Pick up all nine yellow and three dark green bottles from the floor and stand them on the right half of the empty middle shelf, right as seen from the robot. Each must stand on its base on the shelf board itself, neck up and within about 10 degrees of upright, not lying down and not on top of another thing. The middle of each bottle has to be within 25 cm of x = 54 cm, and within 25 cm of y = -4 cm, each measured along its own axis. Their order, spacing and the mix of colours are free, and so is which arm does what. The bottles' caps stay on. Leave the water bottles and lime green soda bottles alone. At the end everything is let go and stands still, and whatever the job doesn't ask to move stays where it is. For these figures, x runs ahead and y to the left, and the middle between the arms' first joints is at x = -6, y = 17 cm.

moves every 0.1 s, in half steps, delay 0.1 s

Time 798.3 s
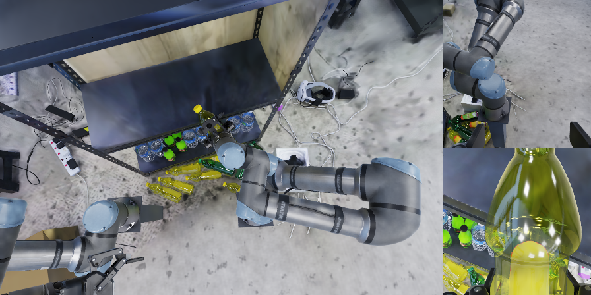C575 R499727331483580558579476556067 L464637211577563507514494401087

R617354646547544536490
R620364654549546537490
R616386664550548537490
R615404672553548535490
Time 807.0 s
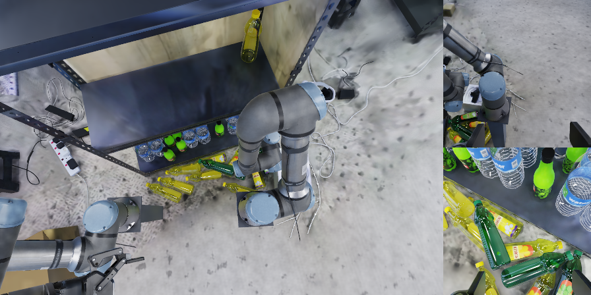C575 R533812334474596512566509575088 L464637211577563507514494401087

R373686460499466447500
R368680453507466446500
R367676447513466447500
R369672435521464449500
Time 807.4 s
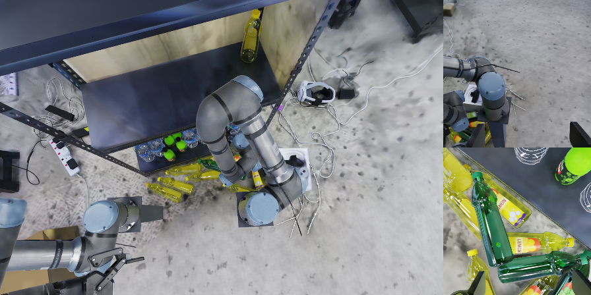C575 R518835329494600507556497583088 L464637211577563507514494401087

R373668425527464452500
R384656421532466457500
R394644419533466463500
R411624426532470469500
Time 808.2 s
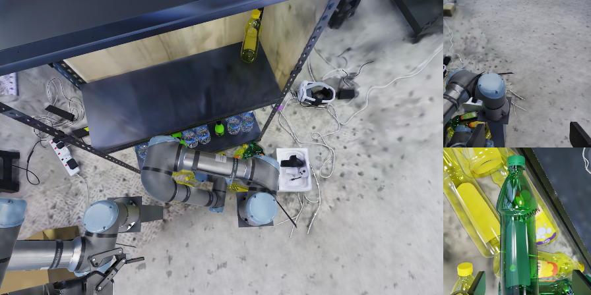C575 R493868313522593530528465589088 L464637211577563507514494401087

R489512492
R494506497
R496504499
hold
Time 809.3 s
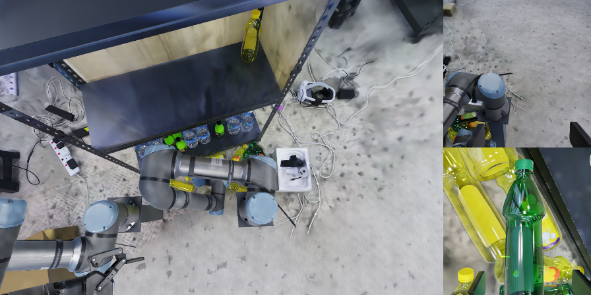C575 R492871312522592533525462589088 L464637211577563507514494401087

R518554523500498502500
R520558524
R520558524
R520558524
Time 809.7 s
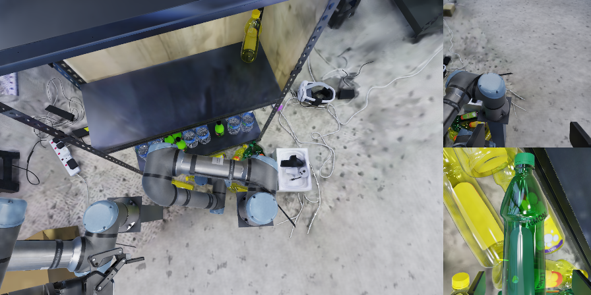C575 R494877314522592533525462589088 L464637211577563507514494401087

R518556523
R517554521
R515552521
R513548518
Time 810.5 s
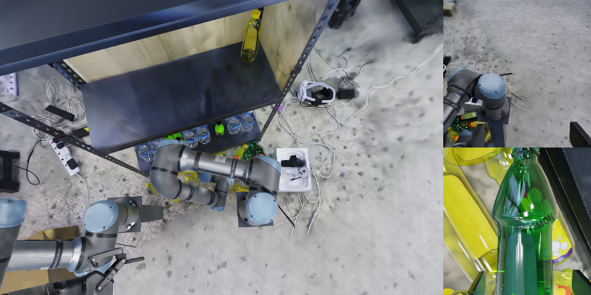C575 R497890319521592533525462589088 L464637211577563507514494401087

R510536514
R508534514
R508530512
R505524505
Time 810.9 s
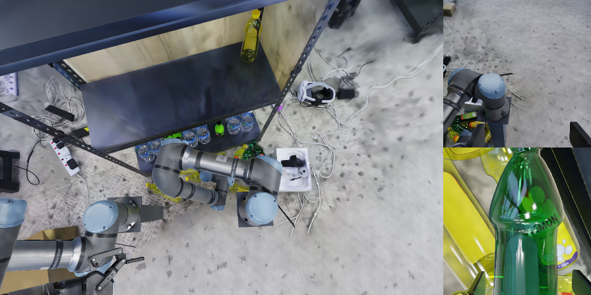C575 R498894320521592533525462589088 L464637211577563507514494401087

R502518498
R500512498502500502460
R498506498502500502460
R498504498502500502460
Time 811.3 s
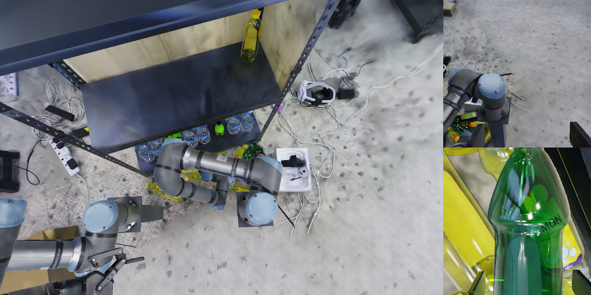C575 R499897321521592533525462589088 L464637211577563507514494401087

hold
R498500498500500500460
R498500500500500500460
R498500500500500500460
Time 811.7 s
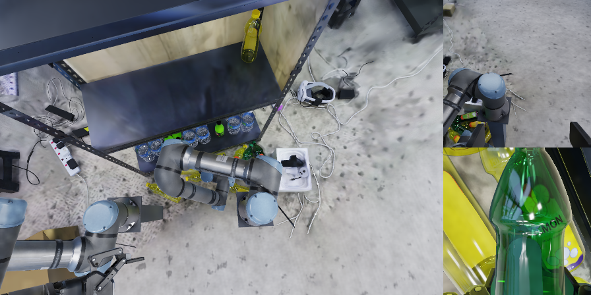C575 R499897321521592534525462589066 L464637211577563507514494401087

R498500500500500500460
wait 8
R507484497
R513468494
R526448490
R537434488
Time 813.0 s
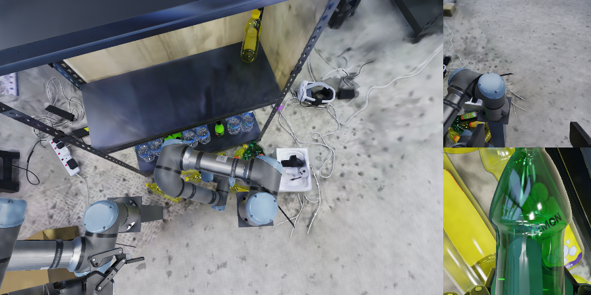C575 R500896320521592534525462589066 L464637211577563507514494401087

R537422488
R535414486
R526408490500502498490
R517404493499502496490
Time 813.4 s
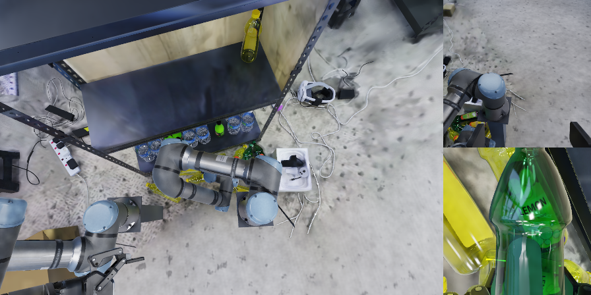C575 R504887319521592534525462589066 L464637211577563507514494401087

R512404502497504495490
R509404510495506495490
R511406520492506499490
R513408529490506500490
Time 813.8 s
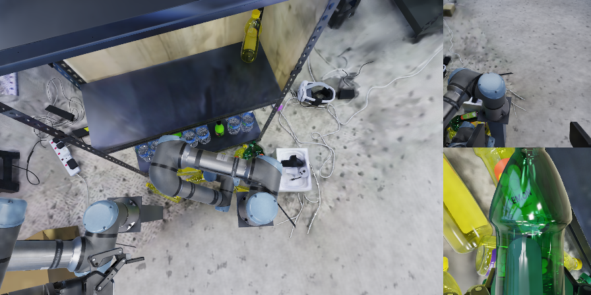C575 R506876319523592532525462589066 L464637211577563507514494401087

R516410535489506504490
R521414542489506506490
R526414547488506510490
R532416550487506514490
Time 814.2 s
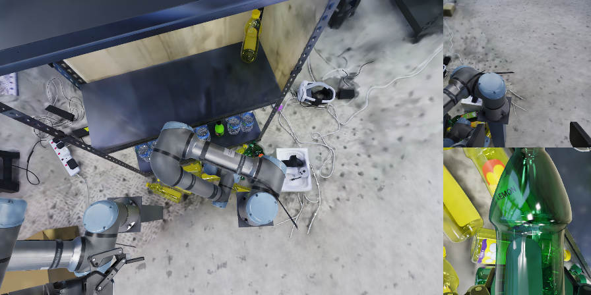C575 R508866323523593528528466590066 L464637211577563507514494401087

R541410556487504518490
R549406559488504522490
R562394563491504531490
R574384565492504537490
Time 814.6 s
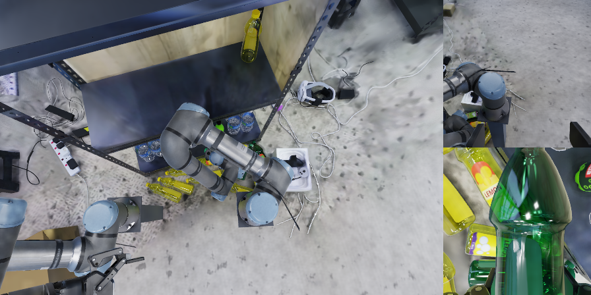C575 R512855329517596522532474591066 L464637211577563507514494401087

R591370562498502546490
R604360558503502551490
R618344549512502559490
R627332540520502562490
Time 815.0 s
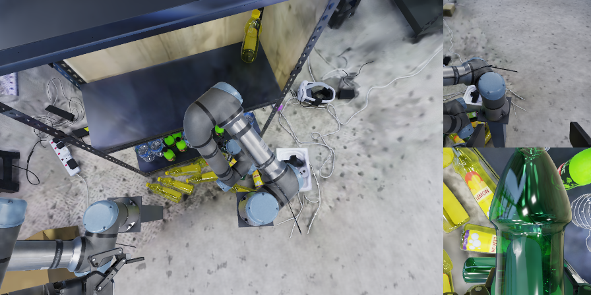C575 R522841336501598519537482591066 L464637211577563507514494401087

R631320529527504566490
R632312521533506567490
R626302511540510564490
R621296504544512562490
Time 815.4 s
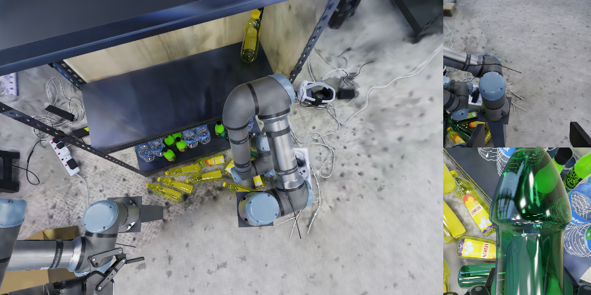C575 R538821340475593527543486589066 L464637211577563507514494401087

R609288502547516559490
R600282499547518555490
R583276502546522551490
R572270506545524548490
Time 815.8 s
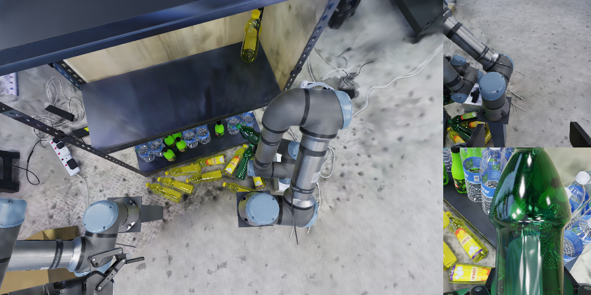C575 R551797341455578544553483583066 L464637211577563507514494401087

R555268513541526544490
R544266518538528541490
R530272523534530538490
R520280528532530536490
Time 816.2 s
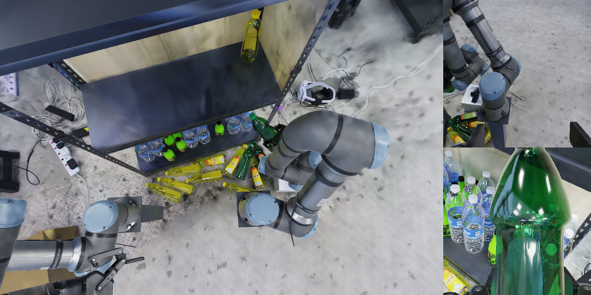C575 R559769343448559562565480574066 L464637211577563507514494401087

R509296530529530531490
R501308531527530529490
R495326532524528526490
R489338531522528524490
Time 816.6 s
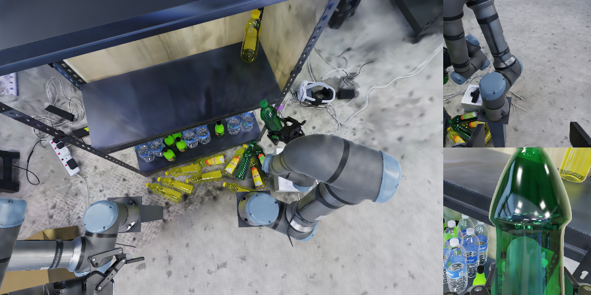C575 R560745346450544575576482562066 L464637211577563507514494401087

R484352532523528522490
R480358533521528520490
R476366536523530520490
R471372540523532520490
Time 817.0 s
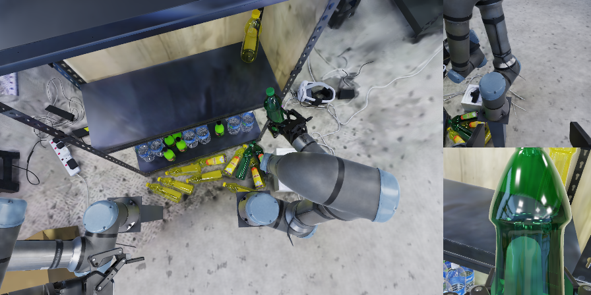C575 R559727350456533584585484551066 L464637211577563507514494401087

R466382543523532520490
R464392545523532520490
R464408545523532518490
R462420544521530518490
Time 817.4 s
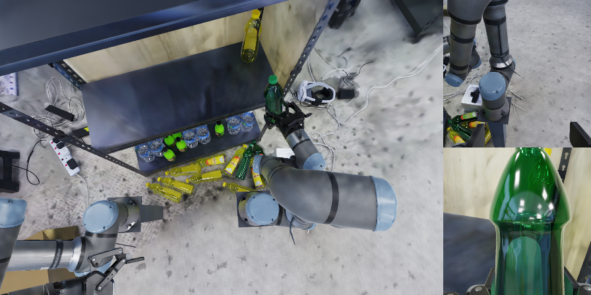C575 R555714356466523591592487538066 L464637211577563507514494401087

R462434544521530518490
R462442546520530516490
R457452551520532516490
R454460555520534516490
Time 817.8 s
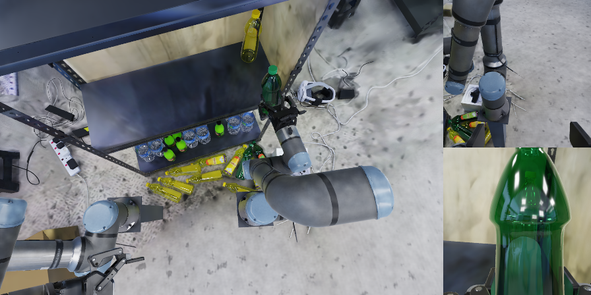C575 R551706362477513596596491525066 L464637211577563507514494401087

R445474570519540518490
R437488585519546518490
R440502601515542517490
R448514613512538514490
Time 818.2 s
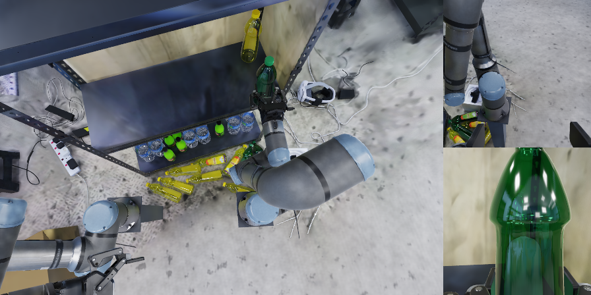C575 R545702371492504600600495508066 L464637211577563507514494401087

R467516608509524510490
R485512601505512505490
R493508574504506503490
R502502549
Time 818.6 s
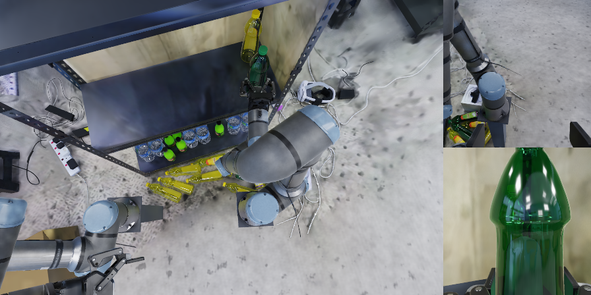C575 R540704383504500600600499496066 L464637211577563507514494401087

R502500527
R502498513
R501498506
hold
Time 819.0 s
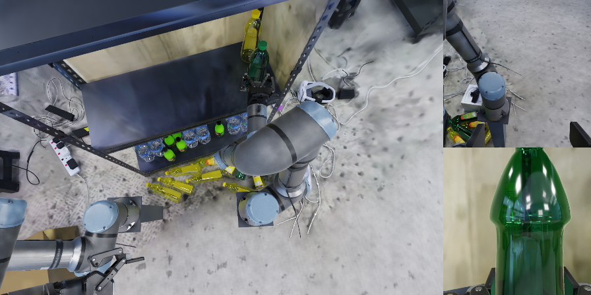C575 R540704388505500600600500495066 L464637211577563507514494401087

hold
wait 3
R502502514
R502504533502500500490
R502508549
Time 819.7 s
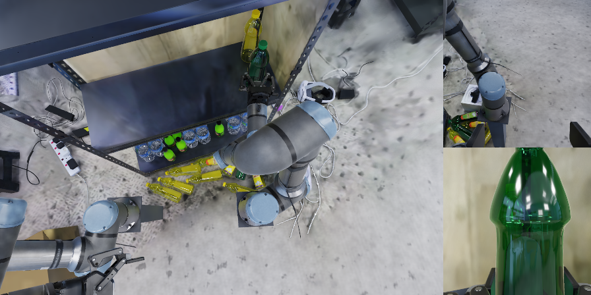C575 R540704389505500600600500495066 L464637211577563507514494401087

R504512562504500501490
R503516567
R503516567
R503518563
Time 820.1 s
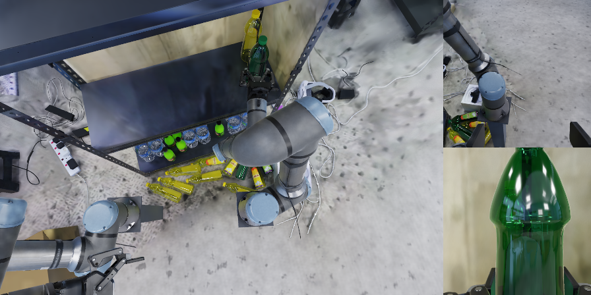C575 R540705395505498600600500495066 L464637211577563507514494401087

R504518562
R503520555
R503520551
R502520545
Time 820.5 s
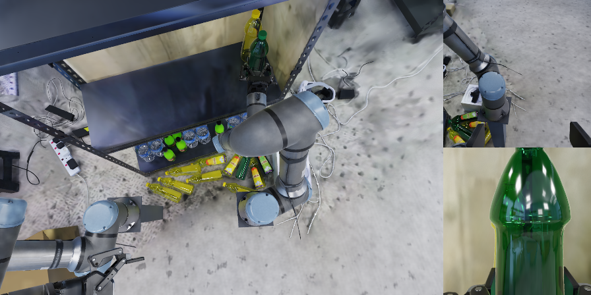C575 R541707403505498600600500495066 L464637211577563507514494401087

R501520541
R501520533
R501520529
R501518518
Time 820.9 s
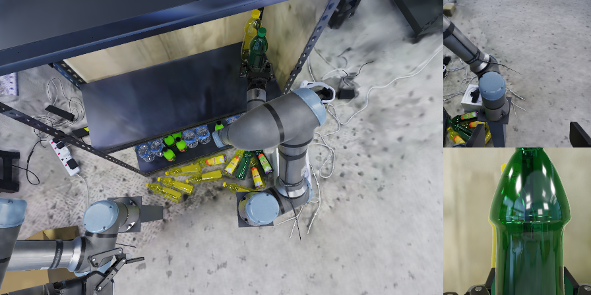C575 R541710408505498600600500495066 L464637211577563507514494401087

R500518510
R501512506500500500515
R500508502500500500515
R500506500500500500515
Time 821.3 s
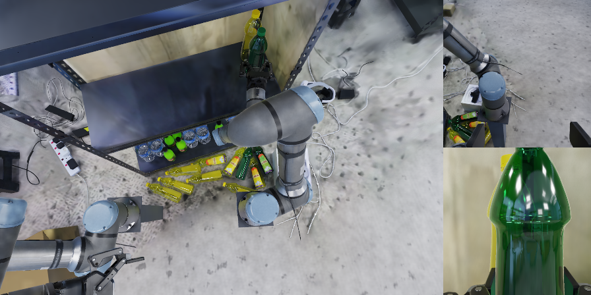C575 R541712409505498600600500495066 L464637211577563507514494401087

R500502500500500500515
R500502500500500500512
hold
hold
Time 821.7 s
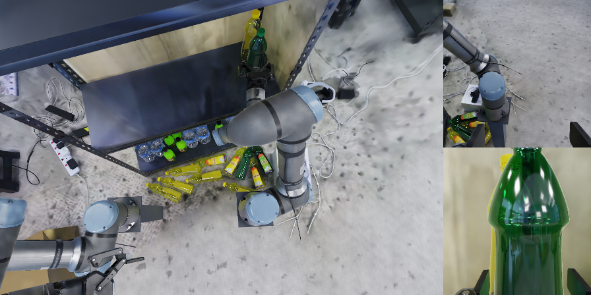C575 R541712410505498600600500495080 L464637211577563507514494401087

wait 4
R498500475 L509522510500496502500
R498500451 L517542519499494504500
R495496412 L530576536497488508500
R494488379 L540602549496484510500
R495482361487500504500 L550632565494480513500
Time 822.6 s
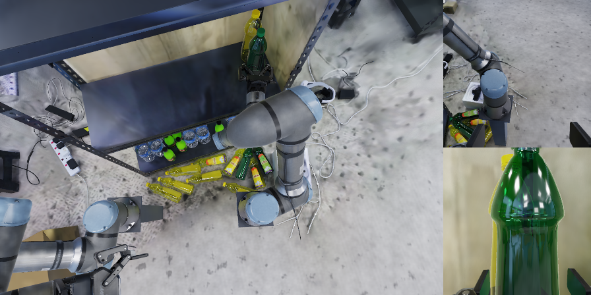C575 R541712404505498600600500495080 L466642213576565509516494401087

R497476351476500508500 L558654579493478515500
R507474363465502512500 L564672588493476517500
R515478377459502513500 L567682595491474519500
R529484391457504515500 L566688599491474519500
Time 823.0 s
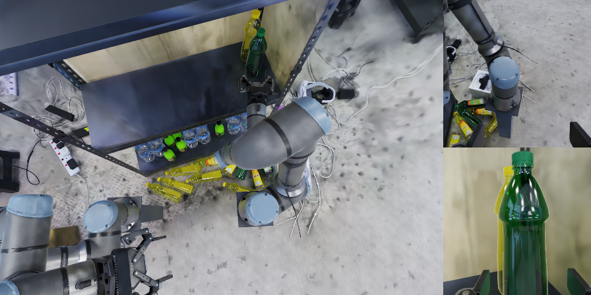C575 R540710388505506600600503495080 L473659221571570513525493403087

R539490403457504515500 L566690603489474518500
R556494408457504515500 L565692605489474518500
R568498410457506515500 L565694605489476518500
R596502403450508518507 L563694606487476518500
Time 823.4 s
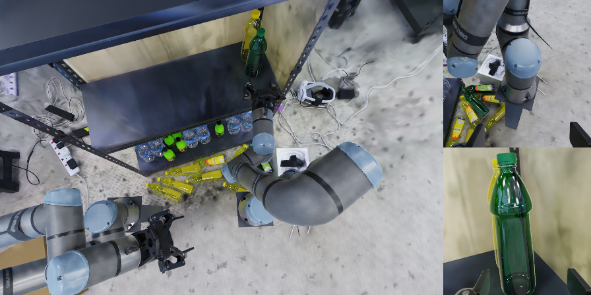C575 R544708376505525597599508493080 L481681233563575518536491407087

R618506392446510519507 L563694606487476518500
R645510379440512520507 L561694608487478518500
R662510370437514522507 L558694609485478518500
R674510361437516522500 L556694609485478518500
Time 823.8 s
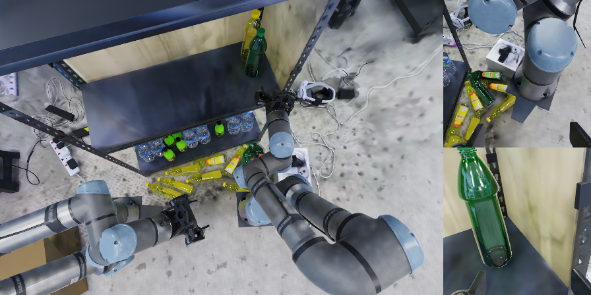C575 R558708365506546589598512487087 L489705246556581519546490412087

R678510358438518520500 L556694609485478518500
R681510356440520520500 L554694609485478518500
R680508358442520518500 L552694608485478518500
R669508367446518517500 L552694608483478517500
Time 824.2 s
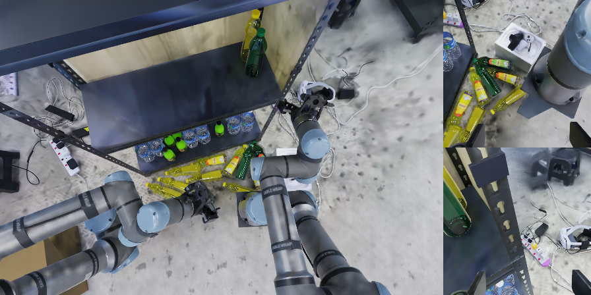C575 R579710349508568573596514476087 L496728259548586519554488417087

R657508375450518518500 L552694608483478515500
R634508393459514515500 L553696606483478515500
R615506410465512514500 L553696604483480515500
R580504437476508510500 L555696603485480516500
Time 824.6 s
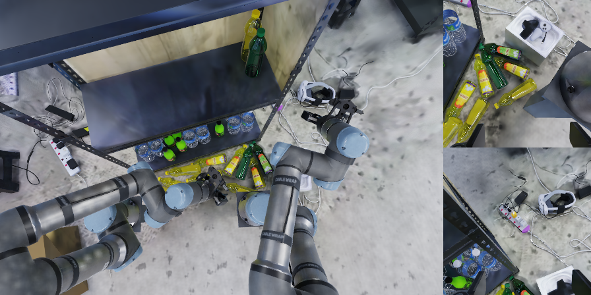C575 R599712334508582556593515466087 L503751272540590517562487423087

R551502460485506506500 L557696603485480514500
R528500478491504503500 L560698600485478514500
R514498488 L562698598485478514500
R505498495 L563700596485478514500
